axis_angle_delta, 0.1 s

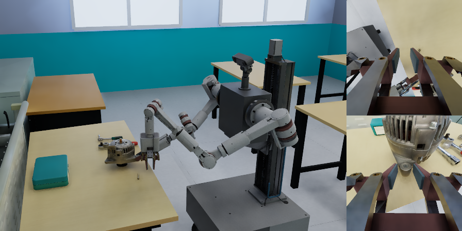R 663 -18 58, 79 -29 -54, -34 -94 0, 34. L 656 178 98, -7 -26 -96, 96 -27 0, 24. Base. Camera 1073 1647 913, -32 -88 -34, -94 34 0

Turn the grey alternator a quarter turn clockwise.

right position: 0.3 0.4 0.2; rotation: 0.01 0.01 -1.00 2.1; gripper: 0.0
left rotation: -0.95 -0.03 -0.31 0.1; gripper: 2.5
